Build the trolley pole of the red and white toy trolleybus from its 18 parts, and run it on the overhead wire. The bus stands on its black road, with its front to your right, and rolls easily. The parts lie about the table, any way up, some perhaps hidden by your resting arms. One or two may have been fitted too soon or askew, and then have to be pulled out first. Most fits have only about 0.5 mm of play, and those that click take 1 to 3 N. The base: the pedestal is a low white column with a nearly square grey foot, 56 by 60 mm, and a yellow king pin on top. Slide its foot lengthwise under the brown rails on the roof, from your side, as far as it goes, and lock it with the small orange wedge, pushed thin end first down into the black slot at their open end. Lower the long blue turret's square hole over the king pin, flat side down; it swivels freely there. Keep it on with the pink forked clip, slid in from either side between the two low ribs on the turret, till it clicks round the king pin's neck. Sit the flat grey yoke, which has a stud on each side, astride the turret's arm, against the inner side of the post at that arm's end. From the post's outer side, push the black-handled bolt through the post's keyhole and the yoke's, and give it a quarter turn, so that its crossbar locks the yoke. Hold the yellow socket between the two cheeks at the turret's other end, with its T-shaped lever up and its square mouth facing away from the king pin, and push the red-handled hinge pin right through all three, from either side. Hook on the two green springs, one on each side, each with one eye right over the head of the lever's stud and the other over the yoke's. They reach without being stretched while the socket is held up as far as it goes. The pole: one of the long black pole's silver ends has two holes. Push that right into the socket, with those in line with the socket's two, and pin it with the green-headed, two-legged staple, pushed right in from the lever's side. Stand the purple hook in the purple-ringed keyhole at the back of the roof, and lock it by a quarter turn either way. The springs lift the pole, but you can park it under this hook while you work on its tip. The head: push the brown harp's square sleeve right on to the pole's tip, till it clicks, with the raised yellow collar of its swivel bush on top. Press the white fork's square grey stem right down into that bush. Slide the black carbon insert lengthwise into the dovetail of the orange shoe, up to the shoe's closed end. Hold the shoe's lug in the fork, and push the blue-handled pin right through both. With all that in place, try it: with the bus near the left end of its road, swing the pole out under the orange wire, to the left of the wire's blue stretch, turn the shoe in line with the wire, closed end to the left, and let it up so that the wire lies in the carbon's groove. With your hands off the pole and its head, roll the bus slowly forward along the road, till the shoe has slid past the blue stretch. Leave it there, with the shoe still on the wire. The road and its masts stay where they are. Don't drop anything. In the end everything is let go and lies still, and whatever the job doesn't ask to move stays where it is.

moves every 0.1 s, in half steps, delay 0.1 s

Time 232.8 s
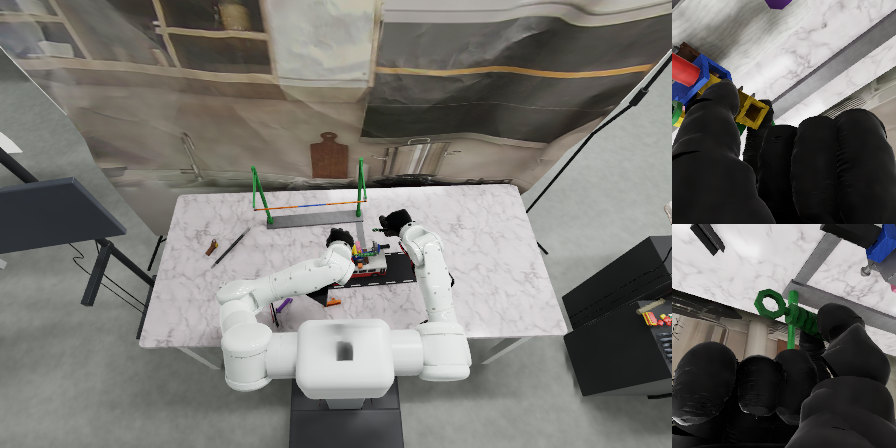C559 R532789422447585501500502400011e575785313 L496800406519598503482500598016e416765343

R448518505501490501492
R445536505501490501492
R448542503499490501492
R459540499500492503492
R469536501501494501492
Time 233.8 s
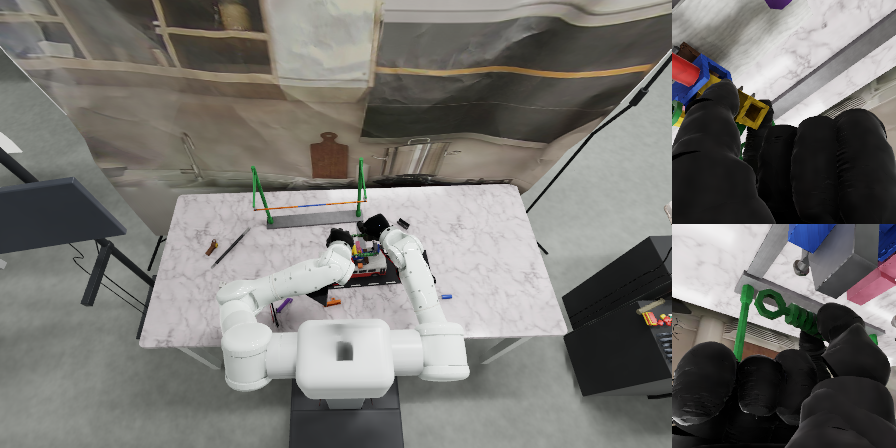C559 R514801423445584497512504401011e571786315 L496800406519598503482500598016e416765343

R496510490
R497510486
R497508486500498500492
R498510487
R497508492
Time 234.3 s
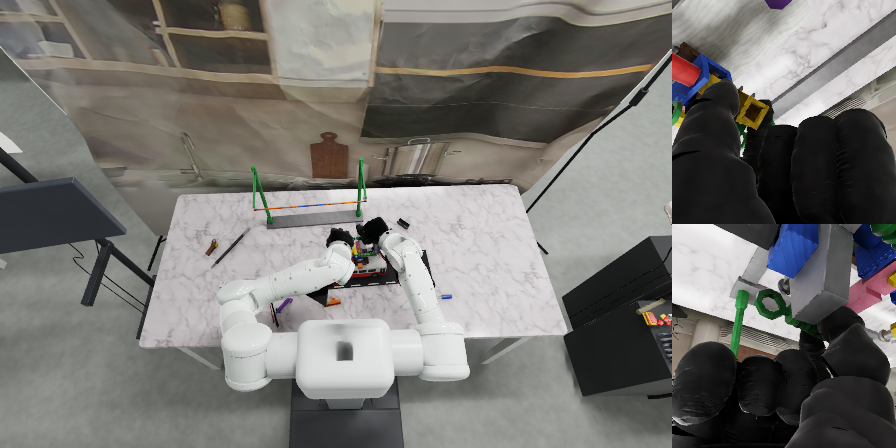C559 R513803421445583496513504401011e571787313 L496800406519598503482500598016e416765343

R497504494
hold
hold
hold
R498502496500498494492
R498504490500498492492
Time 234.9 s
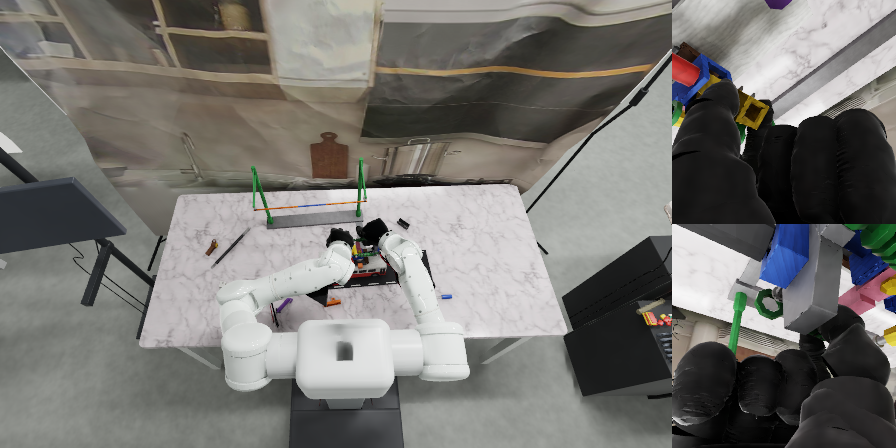C559 R513804420445584496513504401011e571787312 L496800406519598503482500598016e416765343

R498500493
hold
hold
hold
R501502496
R501502493
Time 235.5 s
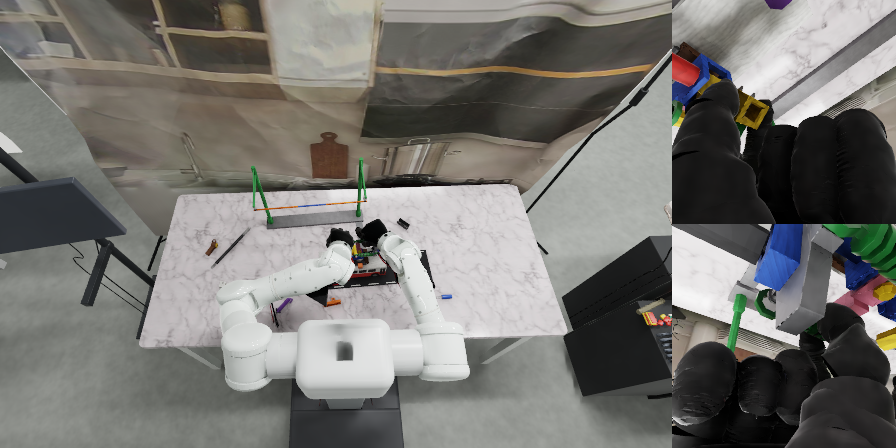C559 R513804418448585495514503401011e572787311 L496800406519598503482500598016e416765343

R501502493
R501500493
R501500493
R501502493
R501504493
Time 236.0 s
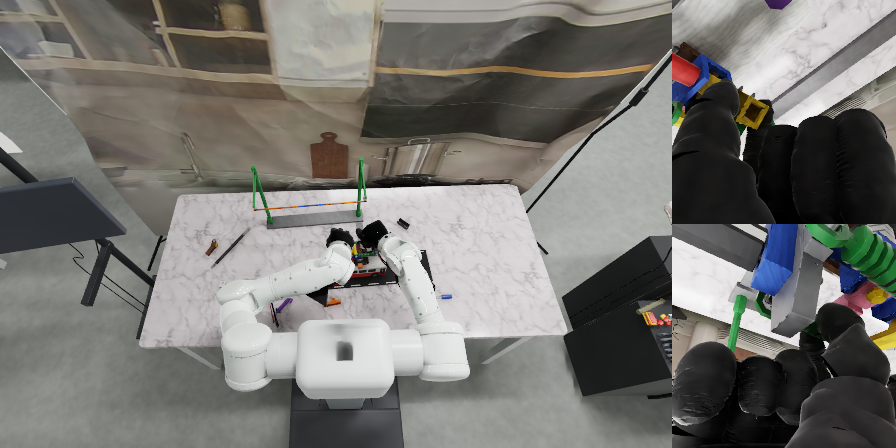C559 R513803417448585496514504401011e572787310 L496800406519598503482500598016e416765343

R500504492
R498502493
R498502493
R500502494
R501502496
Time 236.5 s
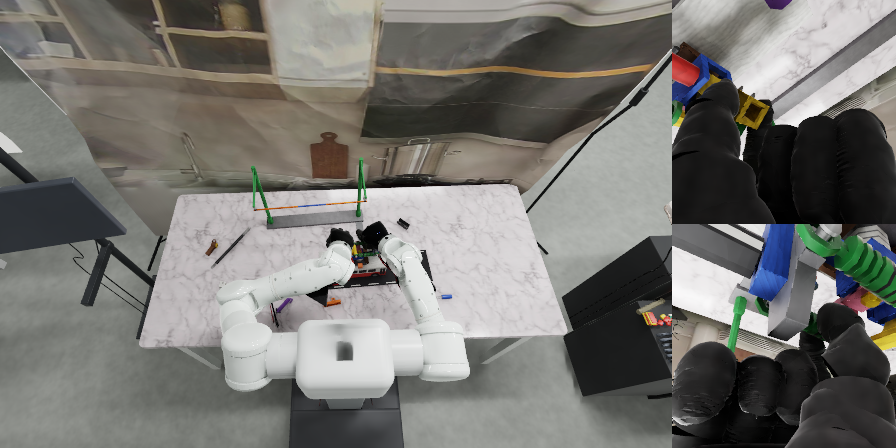C559 R514804416448585496514504401011e572787309 L496800406519598503482500598016e416765343

R501502496
R503504497
R501502499
R500504500
hold
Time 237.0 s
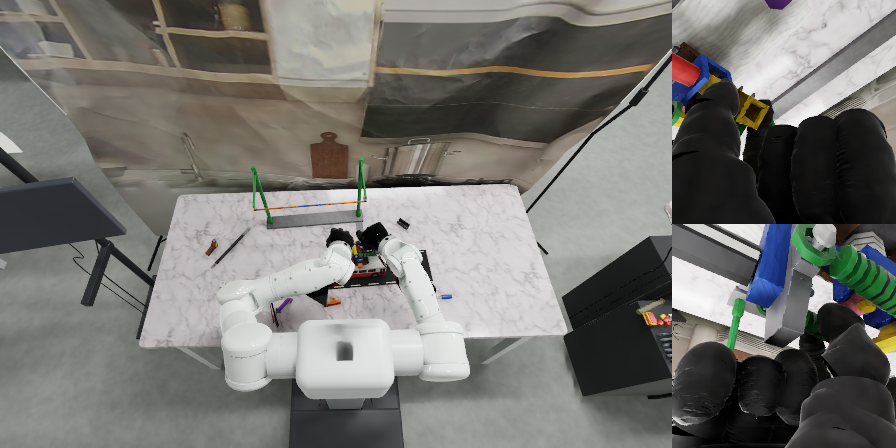C559 R514804415448585495514503401011e573787308 L496800406519598503482500598016e416765343

hold
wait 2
R500502500499502499514
R500502500499502499514
R499500499500500500508
hold
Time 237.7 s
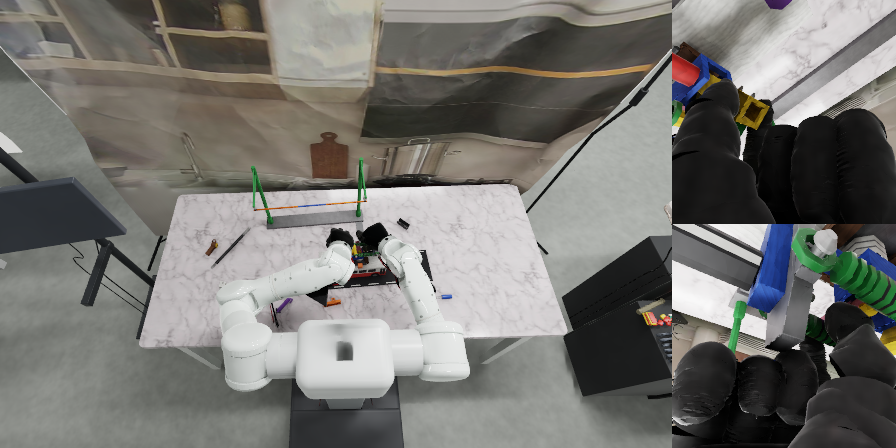C559 R514805415448586495513503401019e572787308 L496800406519598503482500598016e416765343

hold
hold
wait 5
L500500500500500500520
L500500500500500500520
L500500500500500500508
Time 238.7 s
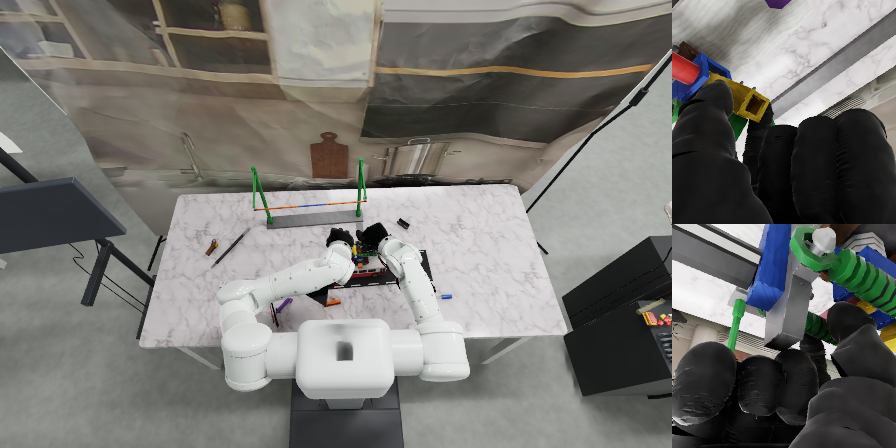C559 R514804415448585496514503401020e572787308 L496799406519598504482500598025e416765344

hold
hold
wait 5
L503484500
L506468500
L509456503
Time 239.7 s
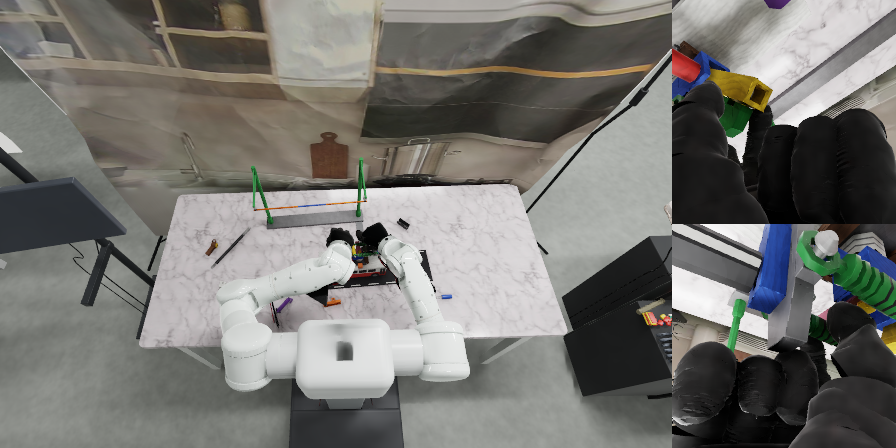C559 R514804415448585496514503401020e572787308 L496798406519598503482500598030e417765344

L509454503
L506472503
L503490503
hold
hold
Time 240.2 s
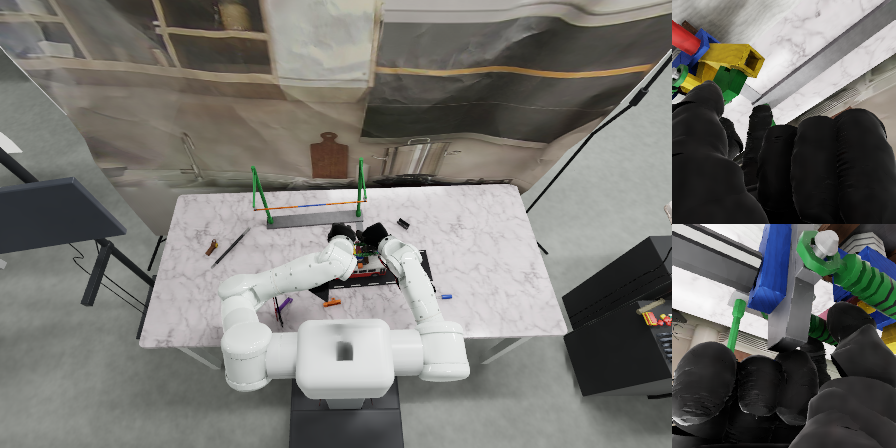C559 R514804415448585496514503401020e572787308 L498791407519598504482500598030e418763346

Le508524483
Le522546466
L500506494e529556456
L498506496e533554454
hold
L496502499
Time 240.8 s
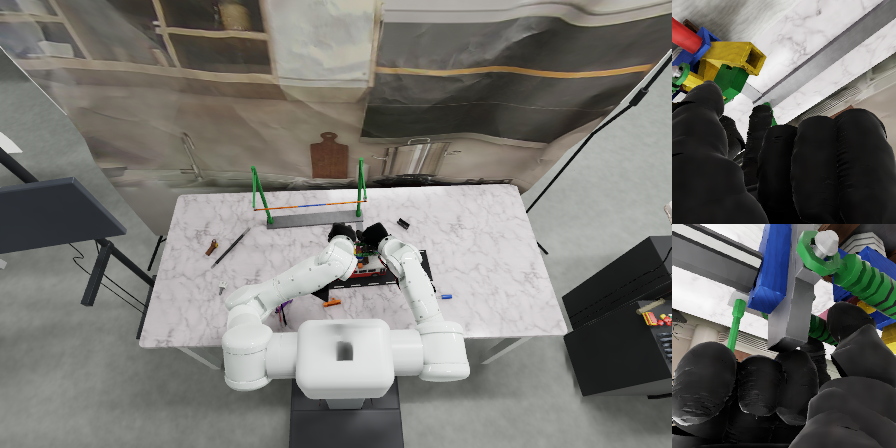C559 R514804415448585496514503401020e572787308 L498791406520598504483500599030e423771341

L494498503
L496500502
hold
hold
hold
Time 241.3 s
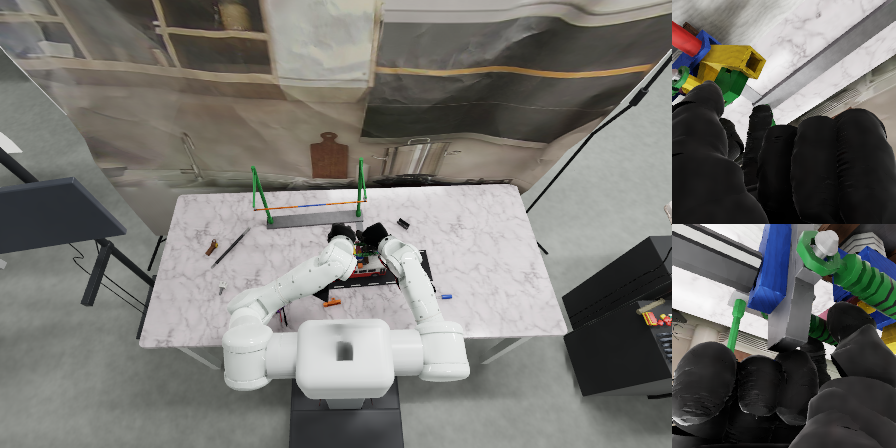C559 R514804415448585496514503401020e572787308 L498791406519598503482500598030e424773339

hold
hold
hold
R500486500 L474490489493504487500
R499472499 L446484479485508478500
R499468501 L440482487490502482500
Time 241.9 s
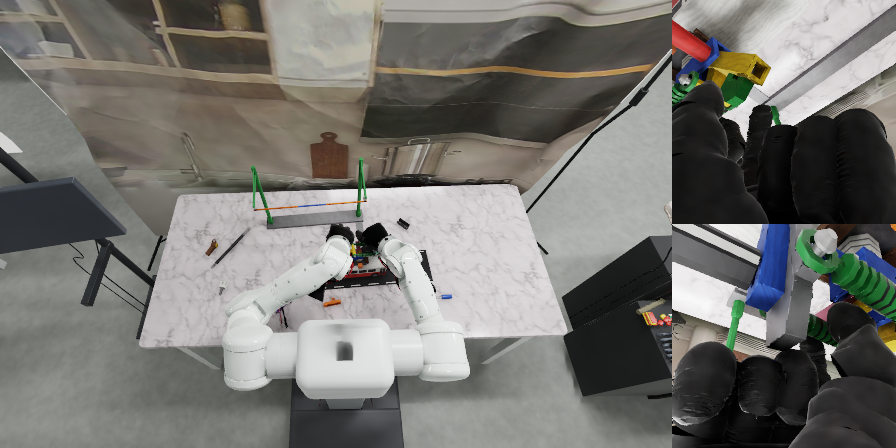C559 R513803415448585495514502401020e572787309 L495790404525597498486506599030e421773337

R500466506 L440486484490500485507
R500462506 L437488476485504481507
R500466506 L443490484490502485500
R502482504 L444504483496494493500
R503494503 L441518472494492494500e442486450
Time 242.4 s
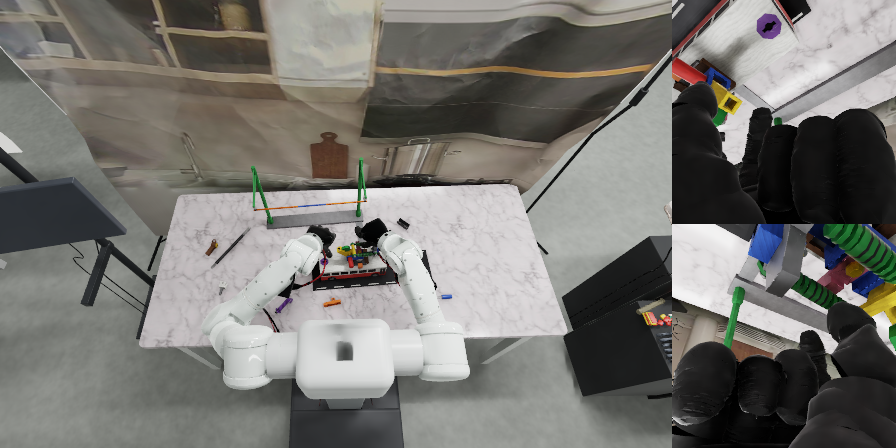C559 R513796415448585495514503401020e572787311 L481788399539591488490518598035e406772326

R504496504 L453520474496494496500e450484457
R504498504 L454528476500488503500
R504498504 L457540467500484506500
L457548464502484507500
L460550464503484508505
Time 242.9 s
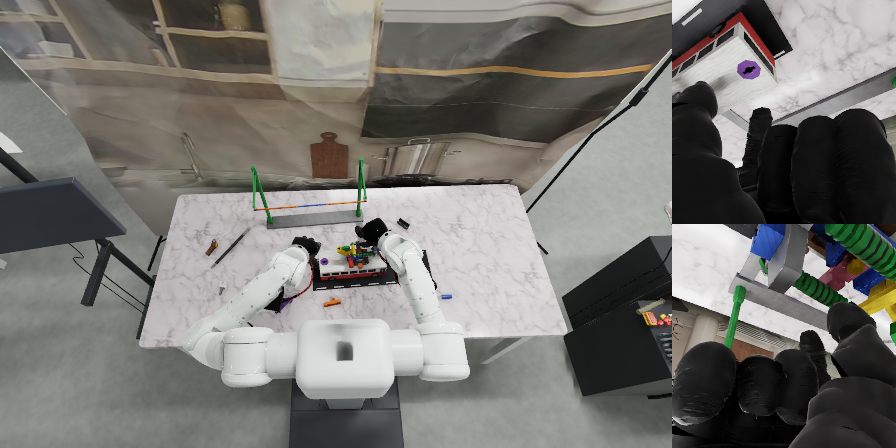C559 R513796415448585495514503401020e572787311 L469794393540591491479518596035e396770315

L461554460502484510505
L462556458502482510500
L477538472500490506500
L478538471497490506500
L464544471503484508500
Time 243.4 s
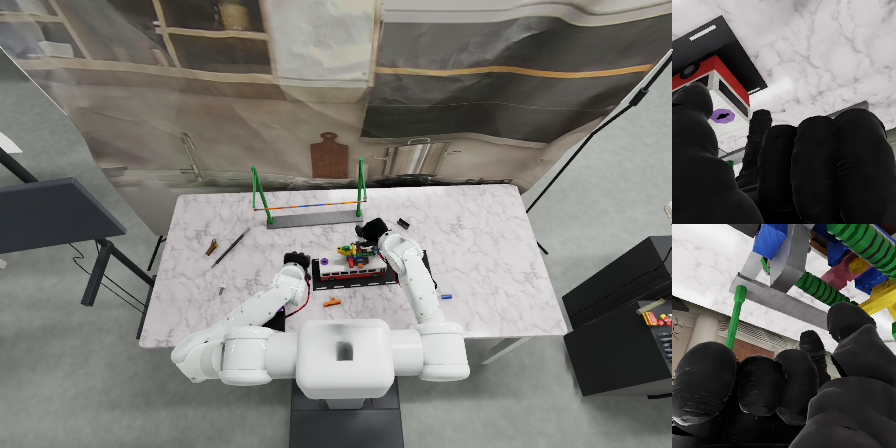C559 R513796415448585496514503401020e572787311 L460805386534594500464513592039e391769304

L461556460502482510500
L478540471499490507500
L478540471499490507500e510512460
L464546471503484508500e513514446
L462556461500482508500
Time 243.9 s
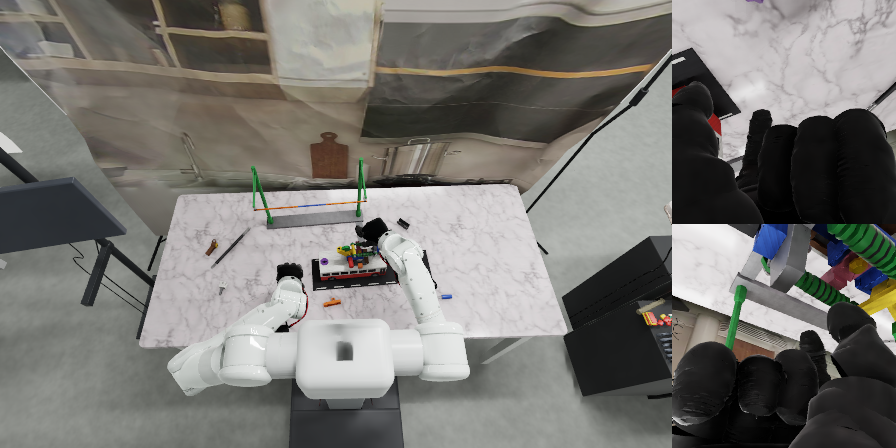C559 R513796415448585496514503401020e572787311 L452814379527596507452507587039e391769295

L474540472500488506500
L481534476499492504505e519514457
L480530481500490506505e529518450
L480530478499488504500
L483524483500492503500
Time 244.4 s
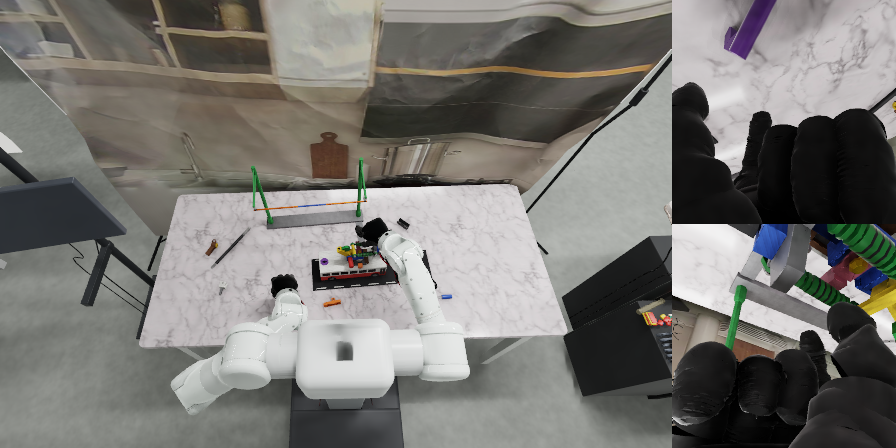C559 R513796415448585496514503401020e572787311 L446823374520597511442503582043e395772284

L486520489500494503500e525510463
L487516490e532514458
L490516487499494501500
L489514492500494503500
L491514492
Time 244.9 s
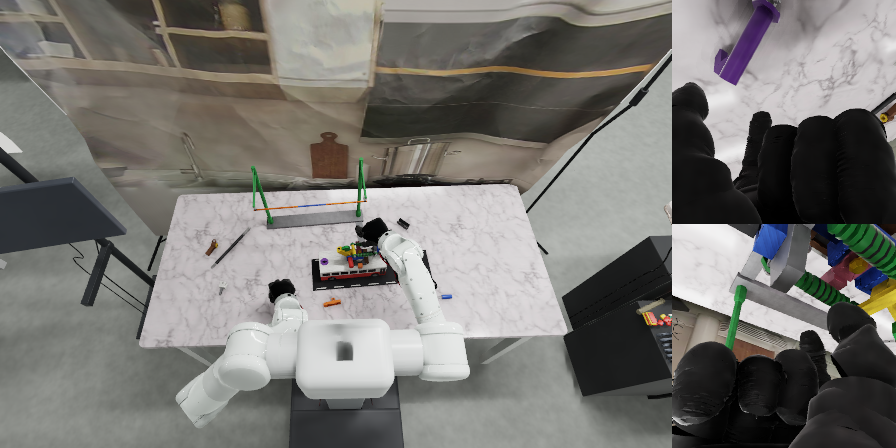C559 R513796415448585496514503401020e572787311 L443827371518598513439501579043e400774277

L491514492500496503500e529508467
L491510495e536512462
L497508494
L496502499
hold
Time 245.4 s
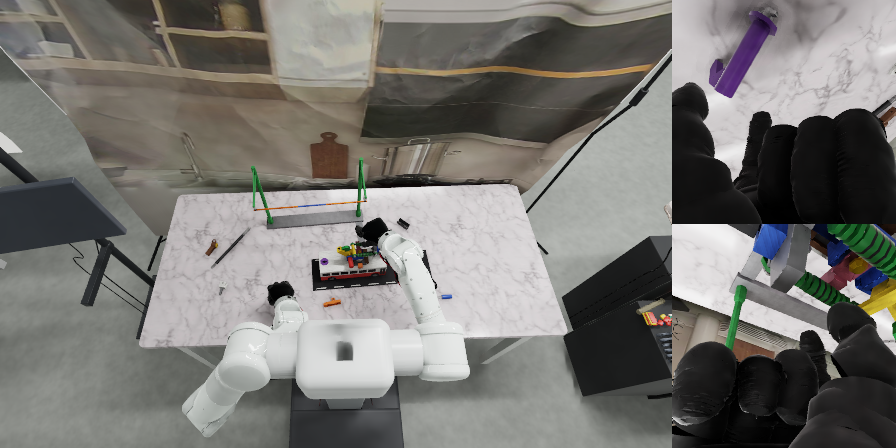C559 R513796415448585496514503401020e572787311 L441828370516598513437500577043e404775272

hold
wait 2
L497518497501500499488
L494532497501500499488
L491534495499498499500
L493526496499498499496e526506478
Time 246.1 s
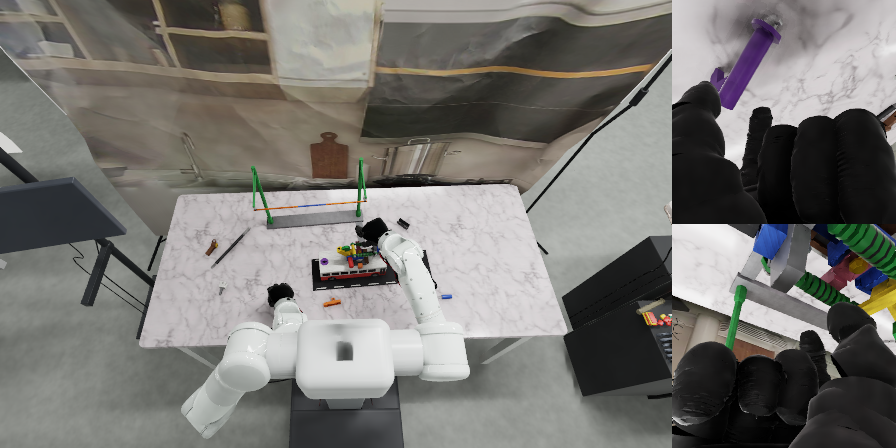C559 R513796415448585496514503401020e572787311 L441832370517597514437500578033e404775271

L494522497500498500495e531508474
L496520496
L497516497
L499514499
L497516497e519504485
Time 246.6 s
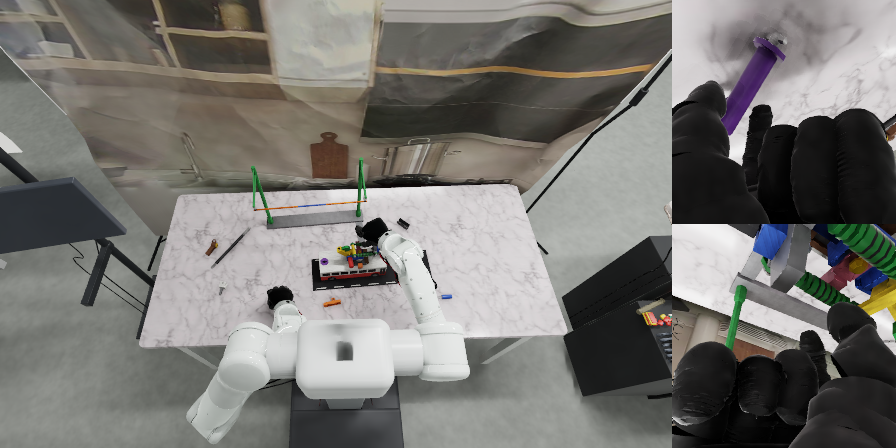C559 R513796415448585496514503401020e572787311 L440837369517597514436500577028e408776268

L497516497e522504483
L497510497499498499473
L499502499500500500473
L500500500500500500492
L500500500500500500492
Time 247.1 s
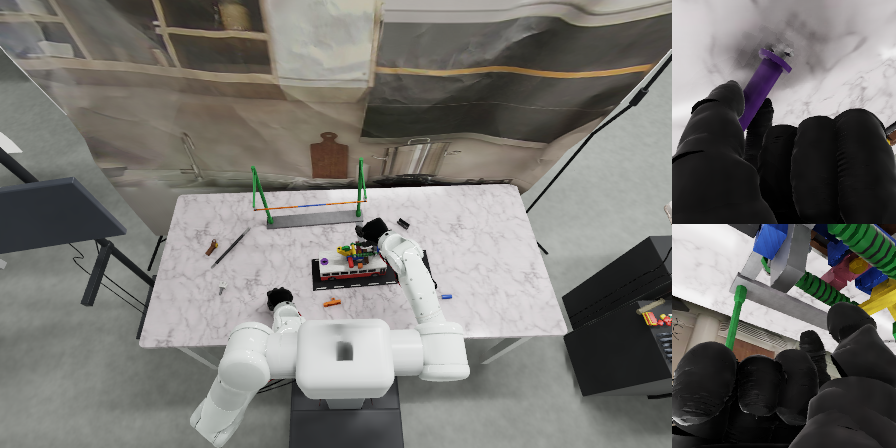C559 R513796415448585496514503401020e572787311 L439839369518597514436501577012e411777266

L500500500500500500492
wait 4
L501484501
L501470501
L500458503
L501460501
L501474501
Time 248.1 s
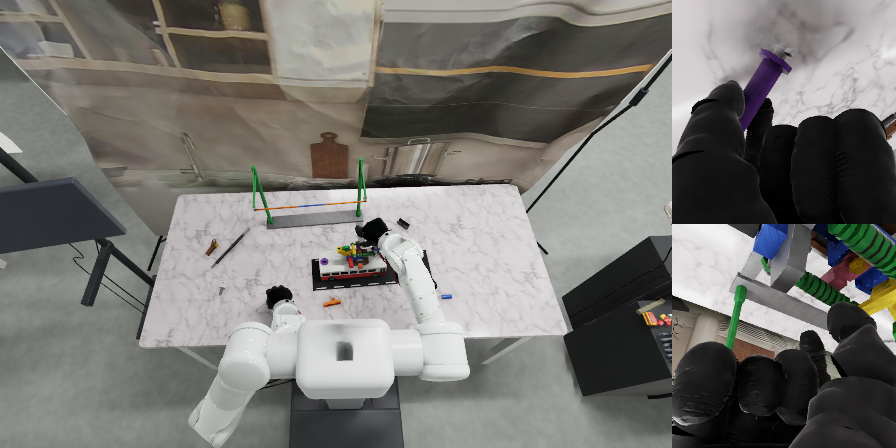C559 R513796415448585496514503401020e572787311 L439834369517598513436501577012e410776266

L501490501
hold
hold
Le476494516
Le453488535
L503498503e444484546
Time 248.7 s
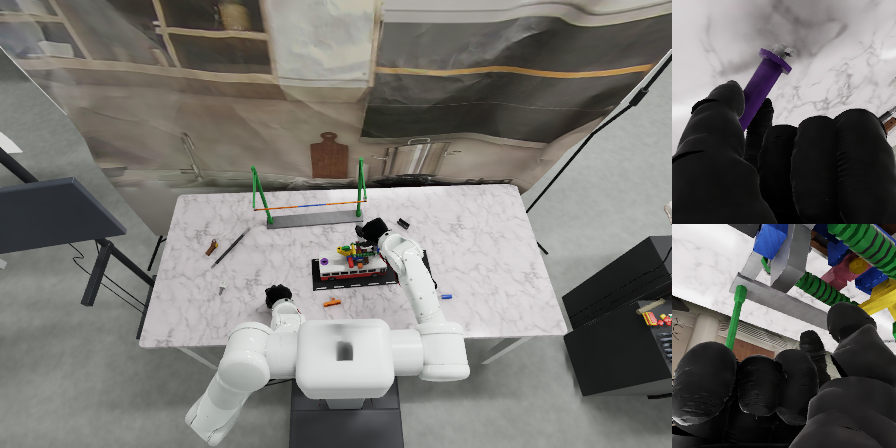C559 R513796415448585496514503401020e572787311 L439832369518598513436501577012e407775268

Le445482552
Le447480552
L496500499
L494502497
L494502494
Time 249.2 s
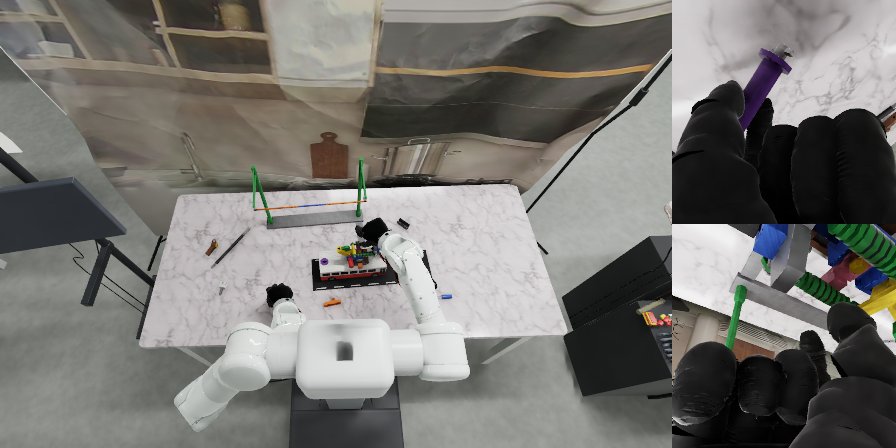C559 R513796415448585496514503401020e572787311 L440832370518597514437500577012e399773276

L496502496
hold
hold
hold
hold
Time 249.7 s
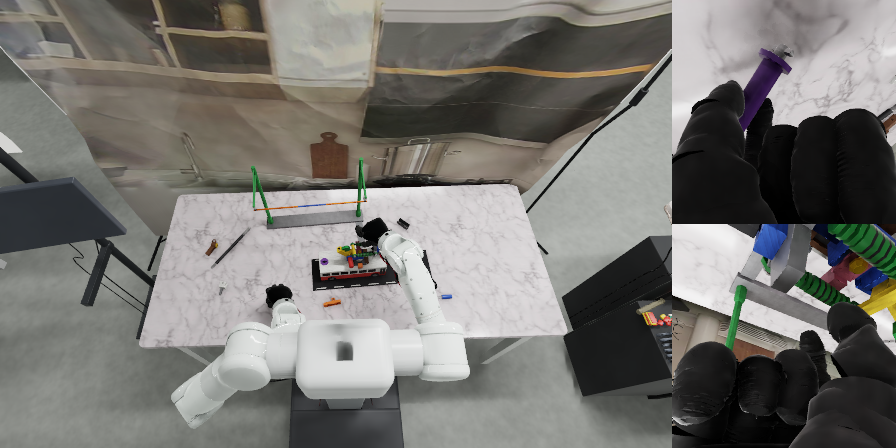C559 R513796415448585496514503401020e572786311 L440832369518597514436501577012e397772278

hold
hold
R486494486500490500506 L509476517508504491492
R473490471500478503506 L516452532515508484492
R468486470500476503500 L511442538518508487492e507496473
R470488471501476501507 L513444535518508487492e520504464
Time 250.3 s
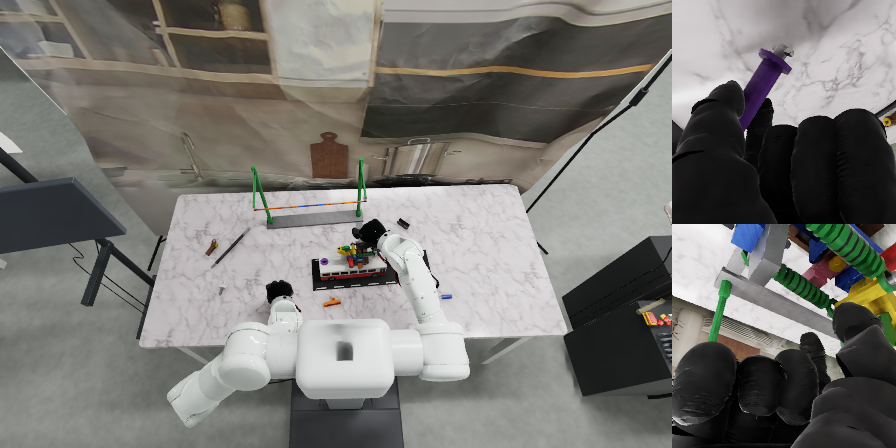C559 R510795412448585490523503403025e573786311 L442826373525595519439500580012e395770277

R465486467503474503507 L515446534517506483492
R470488468501476501500 L513446535517506486492
R470488468500476503507 L512444537518508487492e511502483
R467486468500474503506 L516444538518510484492e514504483
R468488470501476501500 L513446535518506484492
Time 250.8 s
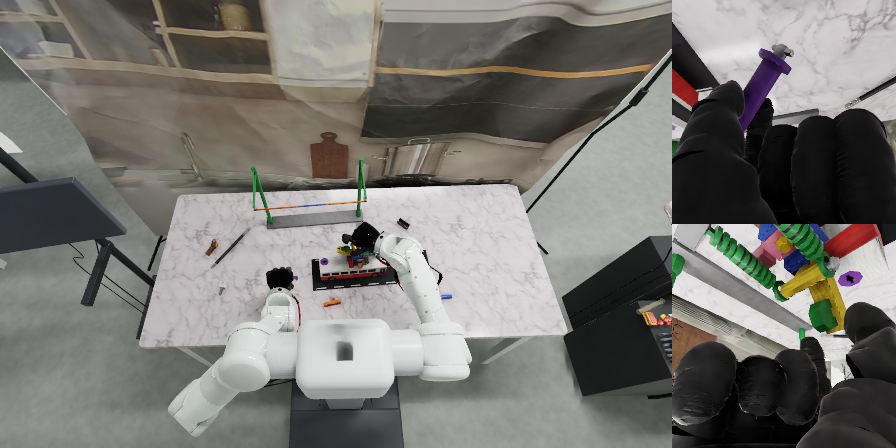C559 R502791404448583480543505410035e575785313 L447812382540586530446496584012e397770272

R467488468501474501507 L515446536518508484492
R462488461500470503507 L522448538517510480492
R473492471500476503500 L513458532514508486492
R470490468501474501507 L519466532512510484492
R460486458500468503506 L529470536512514476492
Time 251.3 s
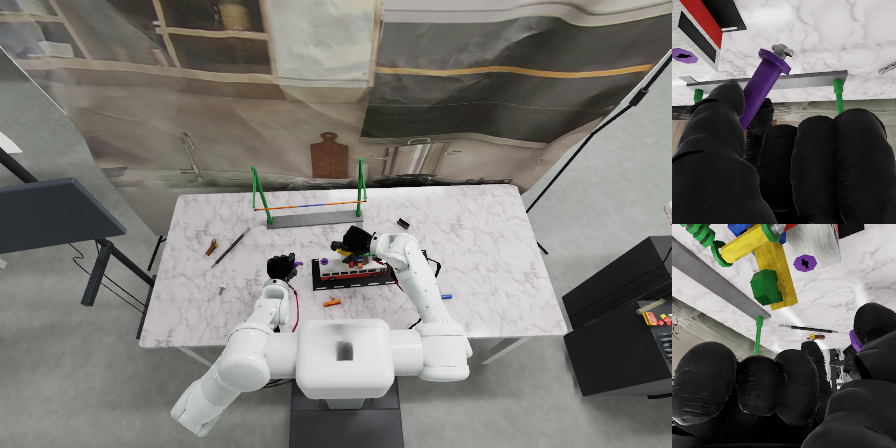C559 R494788395452582469562507422043e575784317 L453800391556574537453492588012e399772272

R471490472501478501500 L533482537511514471492
R490500493500494500500 L535496536508516472492
L540510530504518473492
L539516529504518473492
L543518527502518472492
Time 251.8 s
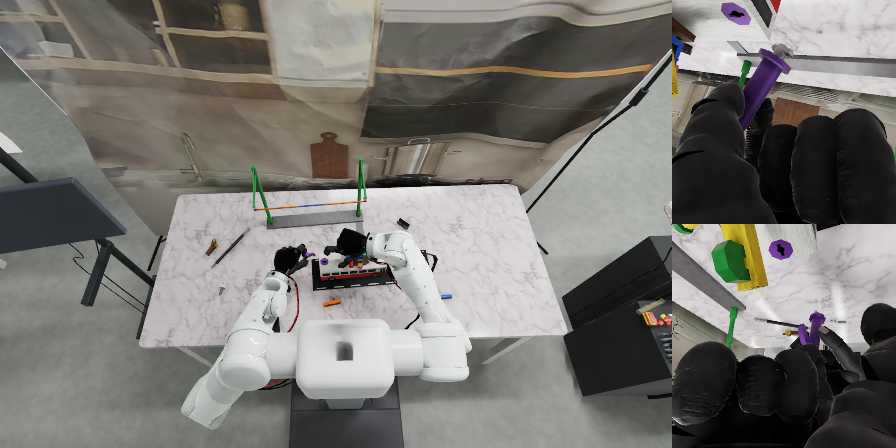C559 R490787391455582464571507430047e575783320 L464798398579554530467497594012e403776277

Re509496503 L543520527501518470492
Re510496504 L543518527501518470492
L537518525502516474492
L527512518502510483492
L520516514500508489492
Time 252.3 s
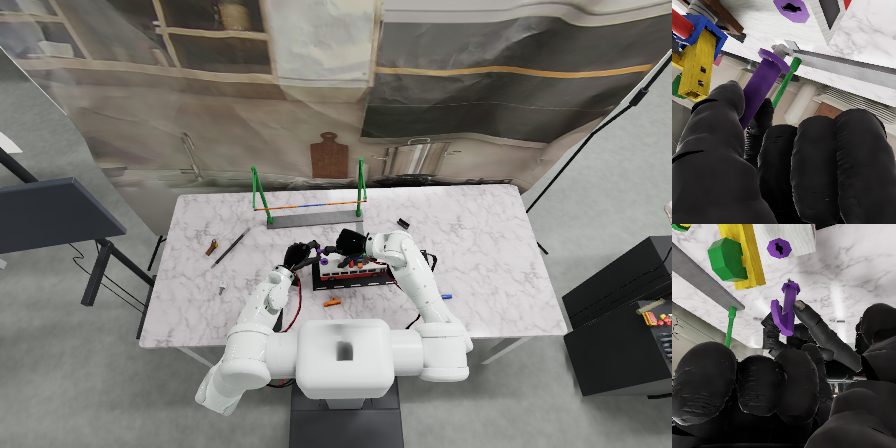C559 R489787391455582463571507430047e576783320 L475801404593532516482502598012e409782285

L519518512500508489492
L514518511500506489492
L509512505500502494492
L503512503
L501512501
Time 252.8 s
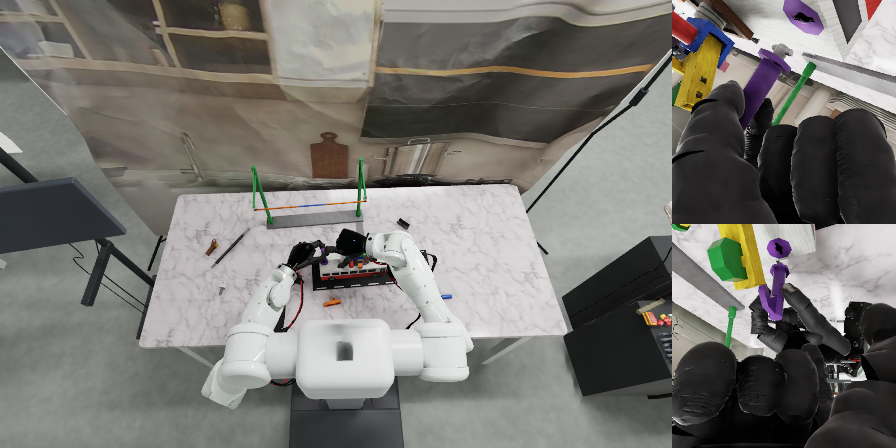C559 R489787391455582463571507430047e576783320 L479805406596525511488503599012e412783289

L501516501
L501516501
L501516501
L500510500
L500504500
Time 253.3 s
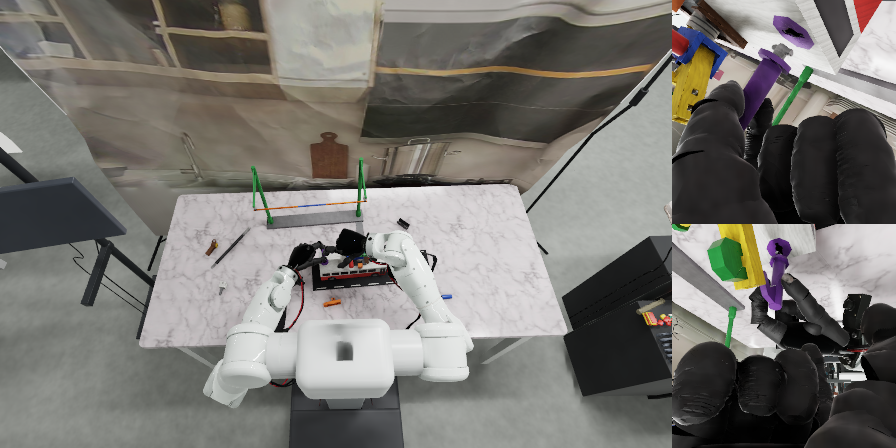C559 R489787391455582463571507430047e576783320 L479808406596525511487503599012e412784289

hold
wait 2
L499504501501504496492
L500508503503508494492
L497508503501504496492
L497504503
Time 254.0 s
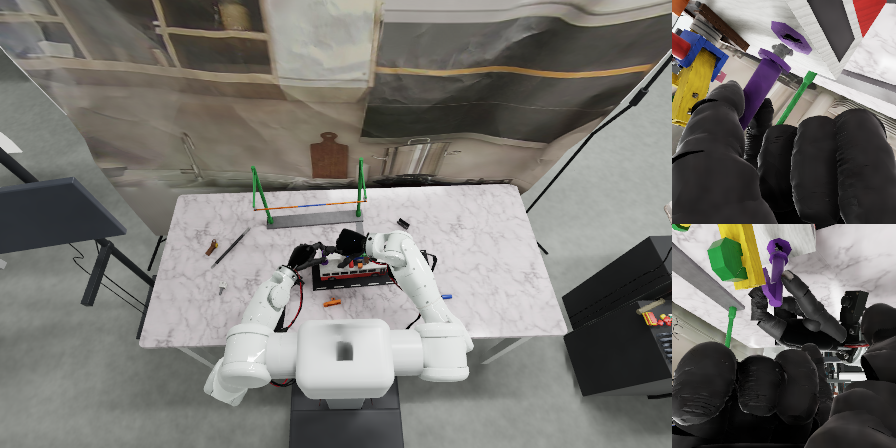C559 R489787391455582463571507430047e576783320 L479809406597522509491502600012e412784290

hold
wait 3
L500502500
L500508500499502501492
L500510500
L499510501
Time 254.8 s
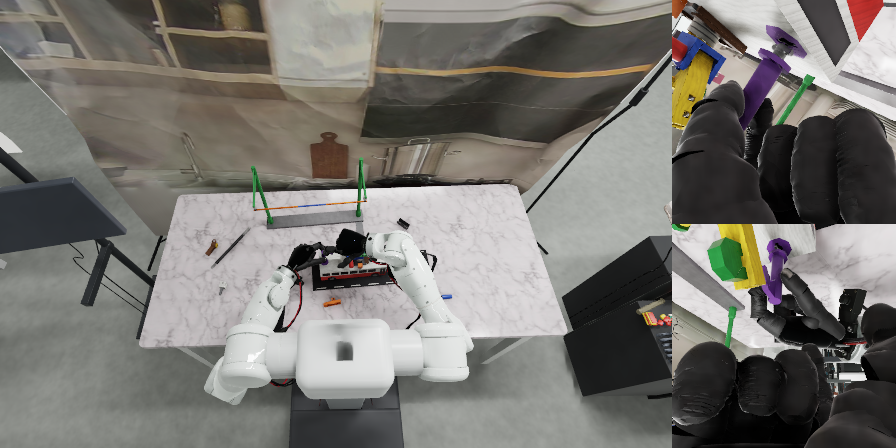C559 R489787391455582463571507430047e576783320 L479810406597522508491502600012e413784291

L499512499
L499512499
L500510500
L499508501
hold
